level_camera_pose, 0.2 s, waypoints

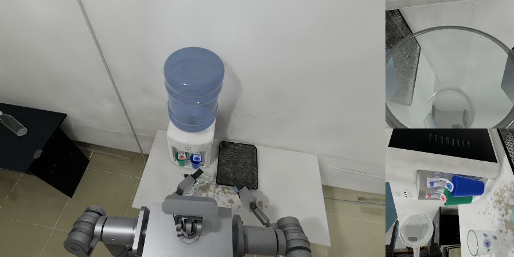R 245 1176 402, -50 20 84, 24 97 -9, 82. L 39 1142 451, 71 8 70, 12 -99 -1, 73. Camera 1386, 0 83 56, 100 0 0
R561794351450520584524597491082 L510786363571508570512401499073

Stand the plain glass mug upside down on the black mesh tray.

L510784362571506570508400501066
